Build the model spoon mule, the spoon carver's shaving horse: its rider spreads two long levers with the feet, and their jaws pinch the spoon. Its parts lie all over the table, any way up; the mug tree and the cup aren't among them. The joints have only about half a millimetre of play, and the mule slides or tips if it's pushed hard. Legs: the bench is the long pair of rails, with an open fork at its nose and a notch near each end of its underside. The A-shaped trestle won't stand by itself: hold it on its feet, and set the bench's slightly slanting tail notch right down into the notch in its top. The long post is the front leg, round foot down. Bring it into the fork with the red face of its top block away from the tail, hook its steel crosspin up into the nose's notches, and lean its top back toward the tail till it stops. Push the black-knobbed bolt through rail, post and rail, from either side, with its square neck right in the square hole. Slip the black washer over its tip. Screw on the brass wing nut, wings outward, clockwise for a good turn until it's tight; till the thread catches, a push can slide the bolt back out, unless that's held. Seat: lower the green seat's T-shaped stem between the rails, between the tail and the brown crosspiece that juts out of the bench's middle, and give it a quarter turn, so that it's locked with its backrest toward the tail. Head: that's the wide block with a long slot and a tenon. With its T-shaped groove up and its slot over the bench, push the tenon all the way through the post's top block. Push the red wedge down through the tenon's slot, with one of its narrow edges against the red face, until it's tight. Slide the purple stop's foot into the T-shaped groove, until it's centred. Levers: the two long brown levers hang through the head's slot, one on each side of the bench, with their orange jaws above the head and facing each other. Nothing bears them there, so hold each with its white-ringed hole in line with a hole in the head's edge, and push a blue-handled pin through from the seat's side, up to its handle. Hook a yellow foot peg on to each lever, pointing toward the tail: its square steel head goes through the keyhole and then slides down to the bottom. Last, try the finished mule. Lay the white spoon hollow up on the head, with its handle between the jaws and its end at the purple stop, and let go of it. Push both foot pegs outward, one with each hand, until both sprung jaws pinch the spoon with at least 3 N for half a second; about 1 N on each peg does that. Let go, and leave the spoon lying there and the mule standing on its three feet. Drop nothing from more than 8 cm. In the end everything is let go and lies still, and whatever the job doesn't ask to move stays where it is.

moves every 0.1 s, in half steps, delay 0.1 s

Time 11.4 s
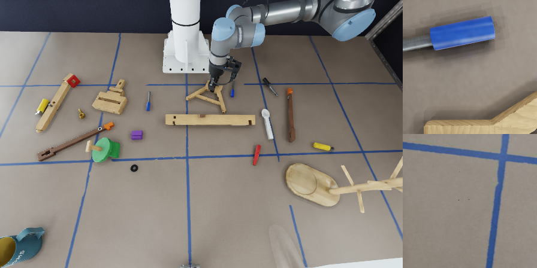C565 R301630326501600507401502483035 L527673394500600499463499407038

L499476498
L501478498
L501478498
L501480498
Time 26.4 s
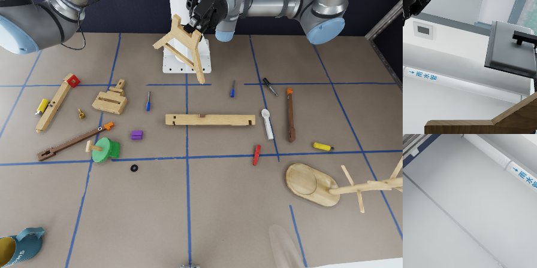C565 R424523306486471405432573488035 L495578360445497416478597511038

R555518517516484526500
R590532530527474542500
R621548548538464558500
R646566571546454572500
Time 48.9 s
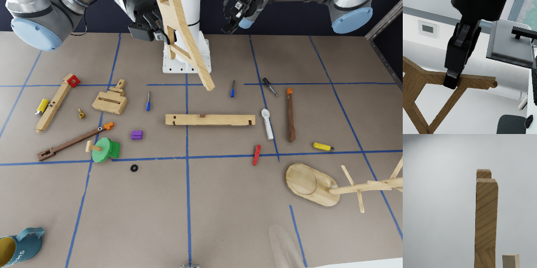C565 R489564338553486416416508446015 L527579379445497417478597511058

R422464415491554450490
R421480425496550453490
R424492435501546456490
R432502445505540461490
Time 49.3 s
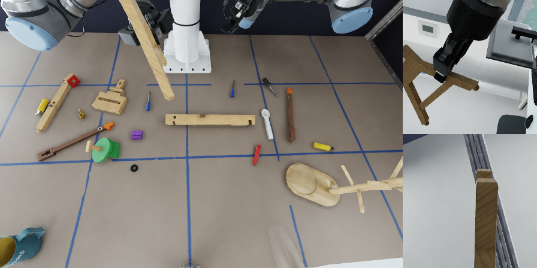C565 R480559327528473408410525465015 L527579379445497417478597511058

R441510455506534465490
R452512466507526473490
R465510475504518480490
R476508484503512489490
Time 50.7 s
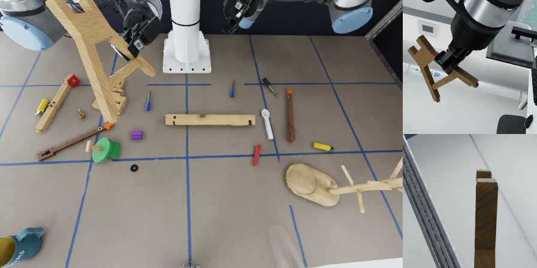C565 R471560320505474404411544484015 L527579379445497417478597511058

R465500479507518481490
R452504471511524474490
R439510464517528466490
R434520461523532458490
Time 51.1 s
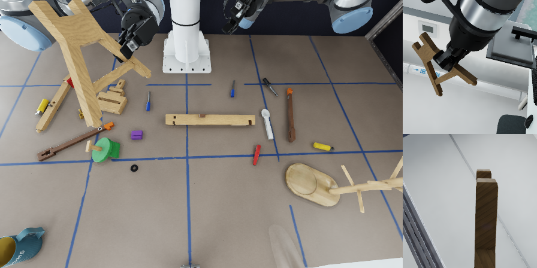C565 R467560317497476403414550491015 L527579379445497417478597511058

R436530459529532450490
R444544458535532444490
R457558461541528440490
R478568463548520436490
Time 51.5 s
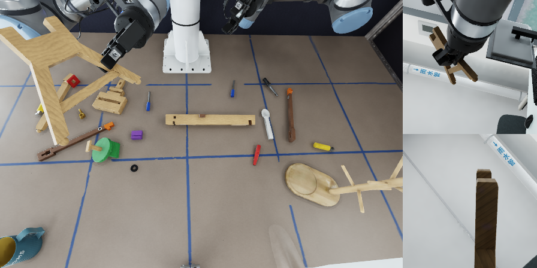C565 R458563312479489403425566508015 L527579379445497417478597511058

R503576468551512435490
R531576472555502432490
R560572478555492432490
R587562484553482434490
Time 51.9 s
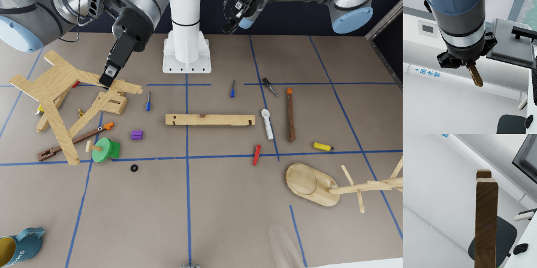C565 R457572308473516405447580529015 L527579379445497417478597511058

R610546492550472435490
R627530500546464438490
R638510507541458442490
R639494513535454448490
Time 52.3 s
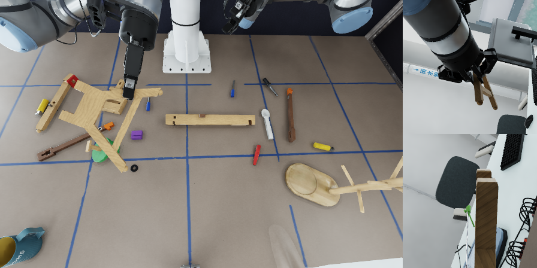C565 R468578307489542410466584543015 L527579379445497417478597511058

R635478520528452454490
R624470524522454460490
R607464524515458466490
R586466522510464472490
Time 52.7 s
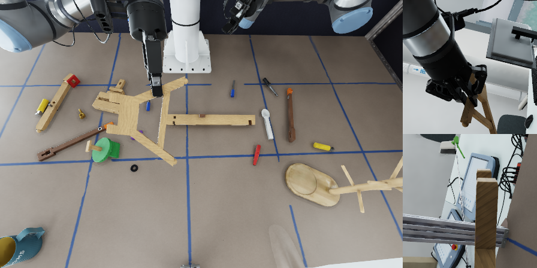C565 R484577309516553416475584548015 L527579379445497417478597511058

R562472519506474479490
R539480513505482488490
R523488508502490493490
R514494504501494498490
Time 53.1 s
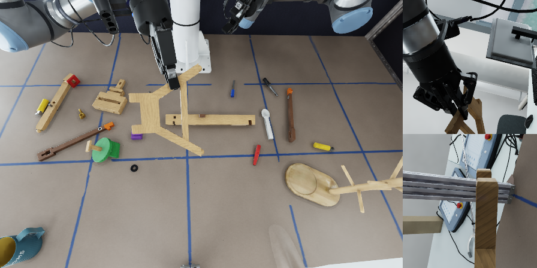C565 R493574311531553421477584548015 L527579379445497417478597511058

R507496502
R504498501
hold
hold
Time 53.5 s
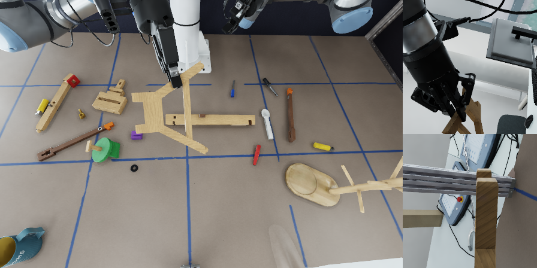C565 R494573311532554422477584548015 L527579379445497417478597511058

hold
R502500499
R509504502501498496490
R520506504500492494490
R532512509501486489490
R546516515502480487490
R558520520504474484490
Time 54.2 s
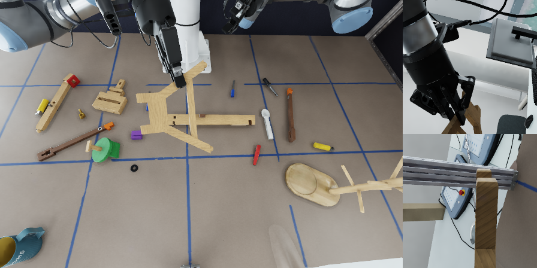C565 R496573312536553423478585548015 L527579379445497417478597511058

R569522528503468480490
R575522534503462476490
R577520542501456475490
R577518550500450471490
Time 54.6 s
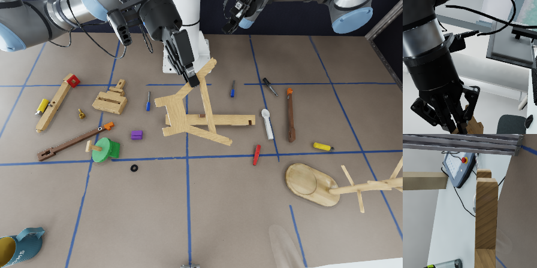C565 R505576315550550429478586546015 L527579379445497417478597511058

R574514559495446470490
R569510569493442469490
R559506578490440467490
R545504589486438469490
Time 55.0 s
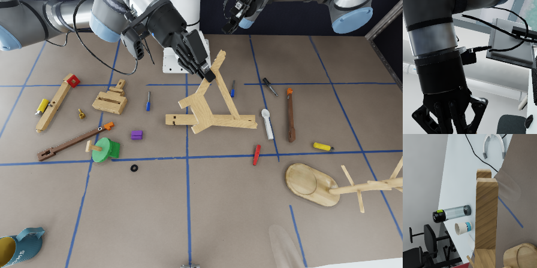C565 R514577322570542442480589540015 L527579379445497417478597511058

R530502595484436467490
R514500602480436466490
R498500607478436467490
R483500610476438468490
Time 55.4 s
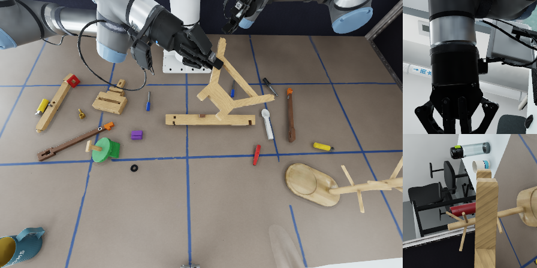C565 R519577333588528461483594530015 L527579379445497417478597511058

R468502610474440468490
R455504609472444469490
R444508606471448471490
R438510600471452473490
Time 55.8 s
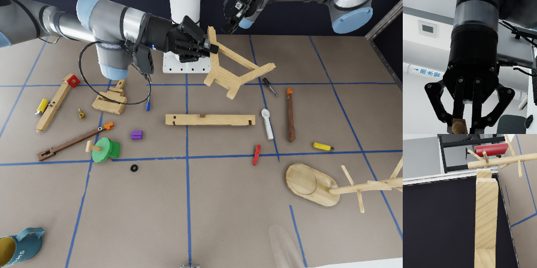C565 R517577346598512483491598516015 L527579379445497417478597511058

R436512592472458475490
R437514581475462478490
R441514570478468482490
R449512555483476484490
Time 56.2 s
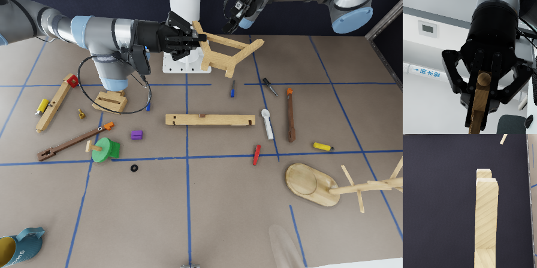C565 R509578357600500501500600503015 L527579379445497417478597511058

R461510539488482489490
R474508524491490492490
R484506515495494497490
R490504507
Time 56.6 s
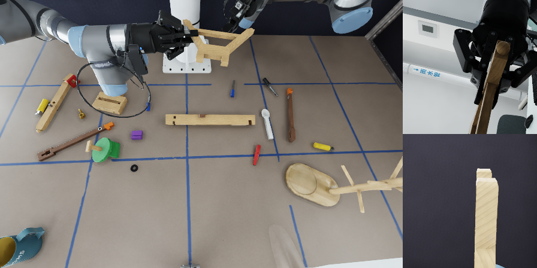C565 R505579363599495509505600498015 L527579379445497417478597511058

R495504504
R496502501
hold
hold
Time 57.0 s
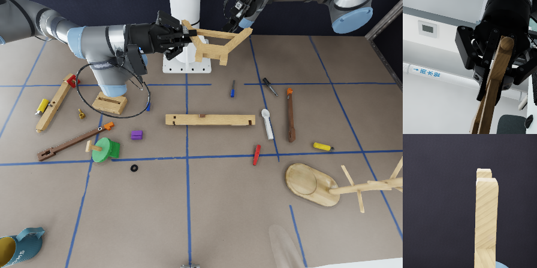C565 R504579363599495510505600497015 L527579379445497417478597511058

hold
L506500498499500496500
L518500497491502490500
L538500493477506480500
L564498489463510467500
L588494488450512457500
L610488490436514446500
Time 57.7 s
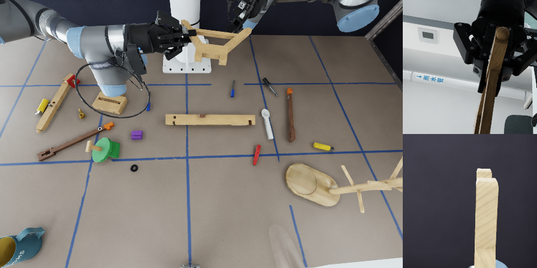C565 R504579363599495510505600497015 L530579378443494418486599503058

L629482493425516439500
L642474500419514437500
L648466506416514435500
L644462514417512439500
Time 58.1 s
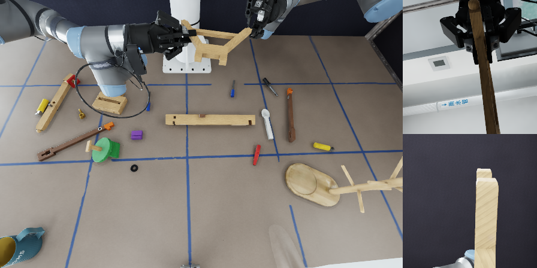C565 R504579363599495510505600497015 L545577377435486425509596475058

L635460518423510446500
L615464520434508455500
L587470518450506467500
L558480512468502478500
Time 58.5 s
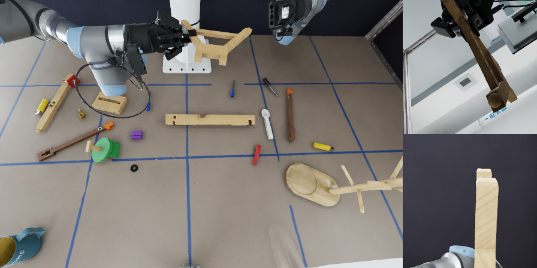C565 R504579363599495510505600497015 L561572379428479434527579445058

L533490507481502487500
L518496503489500493500
L509498502495500497500
L506500500
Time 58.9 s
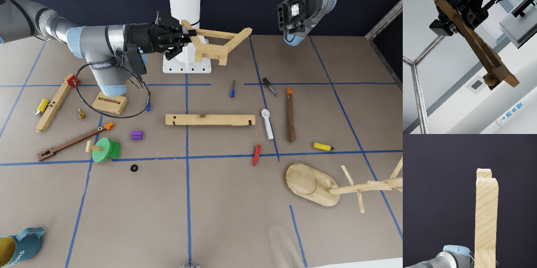C565 R504579363599495510505600497015 L566570380426478437532571437058

L504500501
hold
hold
hold
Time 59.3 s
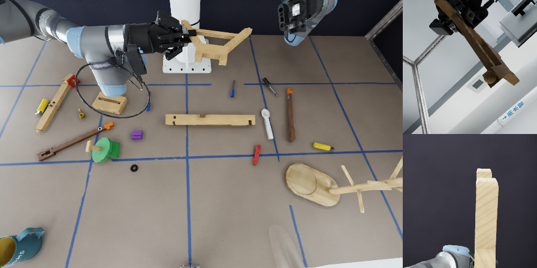C565 R504579363599495510505600497015 L566570380426477437532570437058

hold
L502500499493500496500
L508496500474502483500
L520492498446504466500
L533490499423506450500
L544494500405506441500
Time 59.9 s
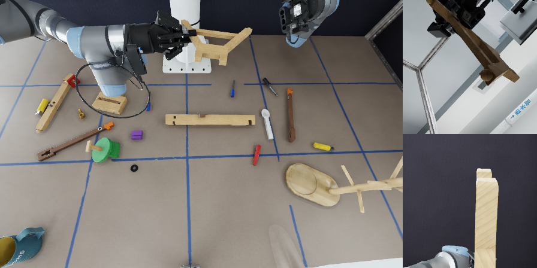C565 R504579363599495510505600497015 L568570380424476440536561430058

L549500502405506439500
L544504501420504449500
L532504503444502465500
L521502500467500479500
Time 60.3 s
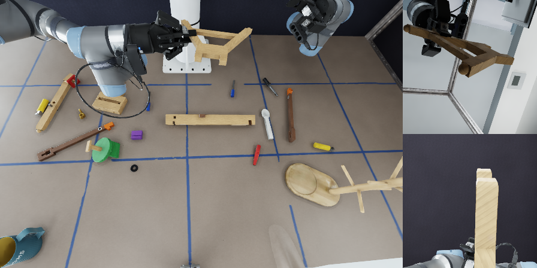C565 R504579363599495510505600497015 L573569380416475451544521413058

L511502501482500489500
L506500500492500494500
hold
hold
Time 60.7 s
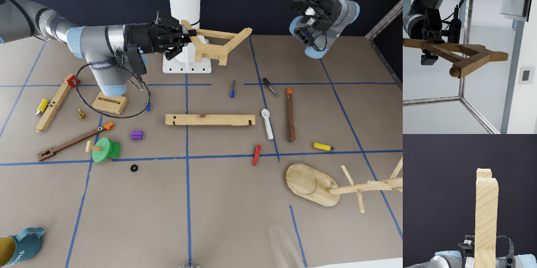C565 R504579363599495510505600497015 L575570380415475454545509411058

hold
hold
L498500499498500499500
L494500500490500495500
L488500503478502488500
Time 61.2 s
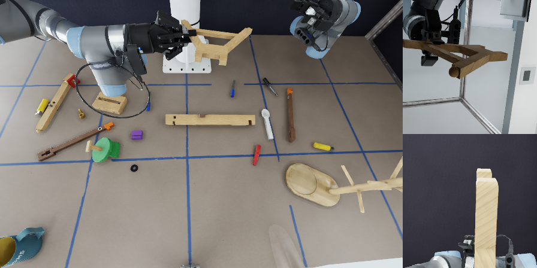C565 R504579363599495510505600497015 L575570380414476454545508411058

L483500505463502480500
L477500507445504470500
L473500506430504462500
L471502507418504456500
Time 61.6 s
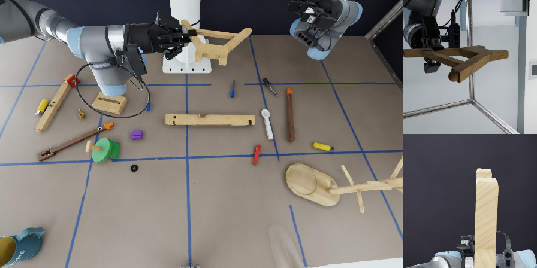C565 R504579363599495510505600497015 L573570381412477458544492411058

L470506505407506453500
L471510502399506449500
L473514502393508448500
L477518499388510448500
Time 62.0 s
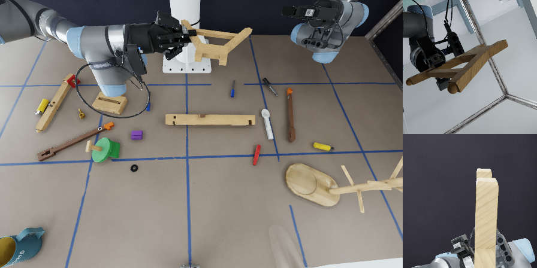C565 R504579363599495510505600497015 L570570382407481468537451421058

L482520495388512448500
L488522493389512450500
L495522489395514454500
L498522488402514458500
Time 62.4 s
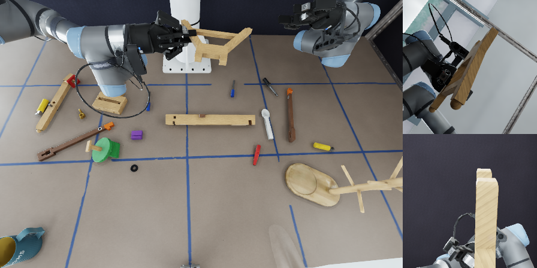C565 R504579363599495510505600497015 L568573381403490480519415452058

L502520487412514464500
L505518488424514468500
L505514488438512475500
L503510491455510482500
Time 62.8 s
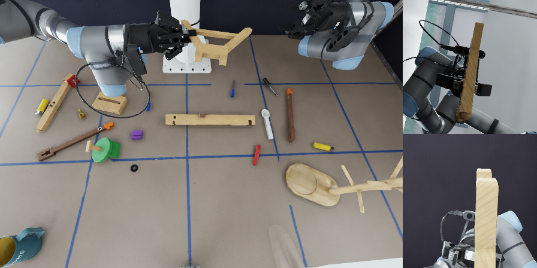C565 R504579363599495510505600497015 L568575380401500487502401487058

L502506493471506488500
L501504496483504492500
L499502498491502497500
hold
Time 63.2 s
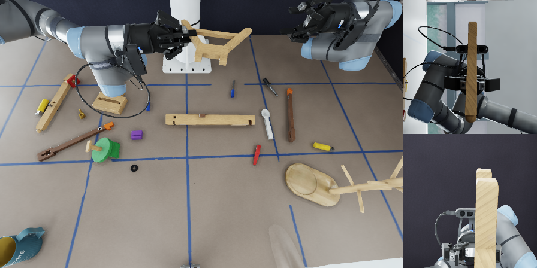C565 R504579363599495510505600497015 L568576379401505490495400502058

hold
hold
hold
hold
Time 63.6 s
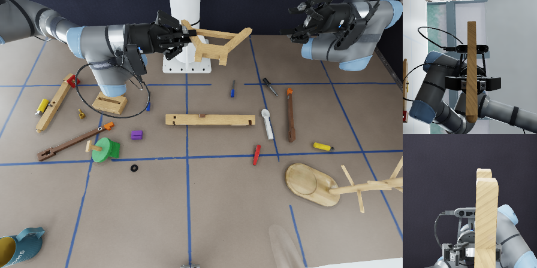C565 R504579363599495510505600497015 L568577379401505490494400504058

L479502485
L423510452501498504500
L348518412
L279520380502496506500
L307516399
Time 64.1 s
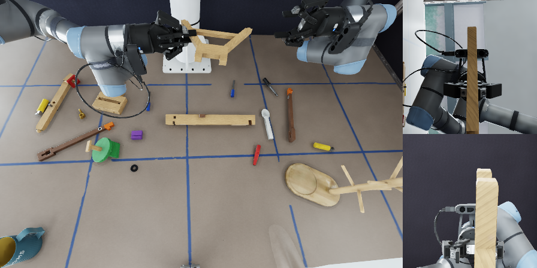C565 R504579363599495510505600497015 L560577374401504490495400504058

L294510403
L325504425
L372502448
L416500469
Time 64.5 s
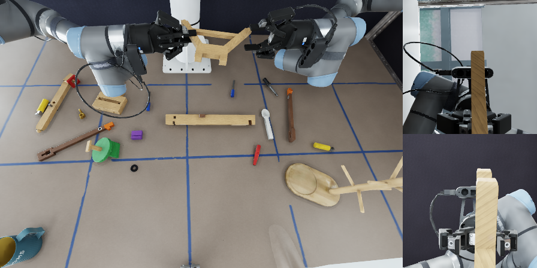C565 R504579363599495510505600497015 L536579362401503489497400503058

L454500485
L477500492
L489502497
L496502499
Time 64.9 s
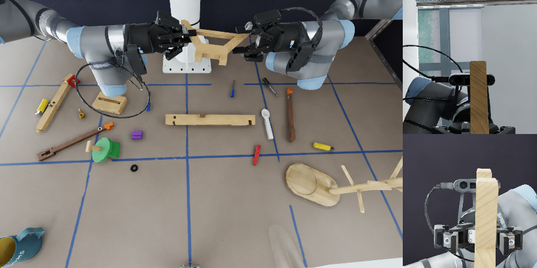C565 R504579363599495510505600497015 L529579359401502488497400503058

hold
hold
hold
L501500502501498502460
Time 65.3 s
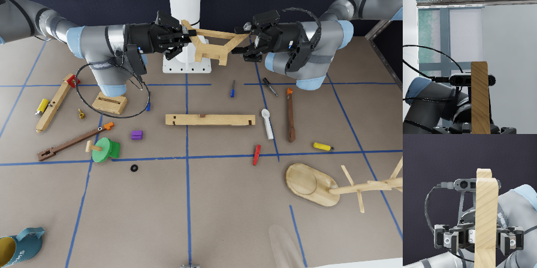C565 R504579363599495510505600497015 L528579359401502488497400503058

L501500502501498502460
L502500501501500502460
hold
L502498501500500500460
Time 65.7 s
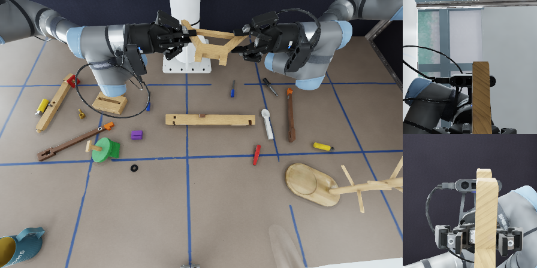C565 R504579363599495510505600497015 L528579359401502488498400503042

L500500500500500500466
L499500498500500500481
L499500498500500500482
L499500498500500500485
